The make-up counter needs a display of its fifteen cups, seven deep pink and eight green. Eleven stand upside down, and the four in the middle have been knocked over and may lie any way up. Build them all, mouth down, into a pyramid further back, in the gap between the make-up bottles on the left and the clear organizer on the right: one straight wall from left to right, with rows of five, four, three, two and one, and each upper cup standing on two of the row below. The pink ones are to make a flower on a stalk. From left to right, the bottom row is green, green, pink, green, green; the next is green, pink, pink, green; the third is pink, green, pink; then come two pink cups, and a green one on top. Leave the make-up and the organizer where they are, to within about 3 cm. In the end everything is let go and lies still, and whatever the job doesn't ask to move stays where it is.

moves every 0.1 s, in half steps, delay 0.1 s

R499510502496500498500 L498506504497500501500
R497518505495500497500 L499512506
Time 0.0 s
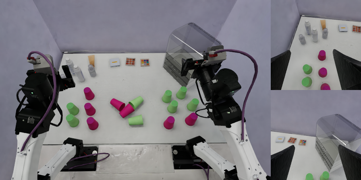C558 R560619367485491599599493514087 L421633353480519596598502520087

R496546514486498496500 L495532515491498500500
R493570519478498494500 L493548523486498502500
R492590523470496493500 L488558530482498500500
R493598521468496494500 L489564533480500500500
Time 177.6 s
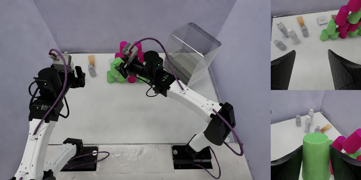C558 R480641378415506553551483584049 L434645365512525596599500488066

R534332494528502544490 L502522514
R530348492525502540490 L502522514
R539334492528504544490 L502522514
R534352485524502538490 L502520514
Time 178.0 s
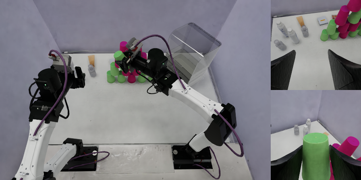C558 R482633380416496555555484582049 L434646365512525596599500488066

R536346484526502539490 L503518512
R545336488530504545490 L504514511
R542350486528504540490 L504508506
R550340488530504545490 L503504504
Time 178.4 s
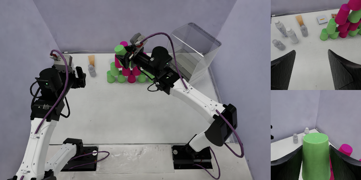C558 R483625382418485556557486581049 L434648366513526596599499487066

R543358483527502537490
R545354484526504539490
R554352499529508542490
R562346514532512550490
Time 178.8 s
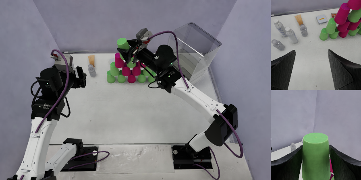C558 R486617383421474556560488579049 L434648367513527596599499487066

R558364512528512544490
R549386509524510538490
R534428527516512532490
R531456552513516528490
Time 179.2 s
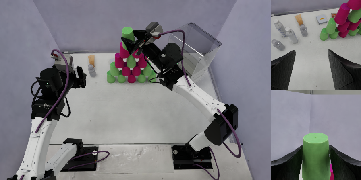C558 R492606386428459556565490575049 L434648367513527595599499487066

R535474576509522528490
R532494579505524522490
R530498569504524520490
R526498558505522518490
